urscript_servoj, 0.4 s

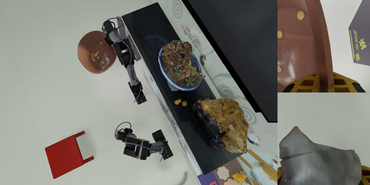R joints 144 124 36 13 0 0, -243 -53 -138, -22 15 -96, 59 80 0, 61. L joints 91 117 87 -33 -6 -9, -25 717 66, -11 44 -89, 98 20 -2, 4. Camera -92 4 1055, 9 20 -98, 91 -42 0
servoj([2.5071, 2.1689, 0.6362, 0.2287, -0.0003, 0.0026]) # right
rq_move(89) # right
servoj([1.5882, 2.0424, 1.5139, -0.5820, -0.1010, -0.1562]) # left
rq_move(243) # left

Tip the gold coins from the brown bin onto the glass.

rq_move(95) # right
servoj([1.2995, 1.7858, 1.4785, -0.5950, 0.0647, -0.0581]) # left
rq_move(255) # left
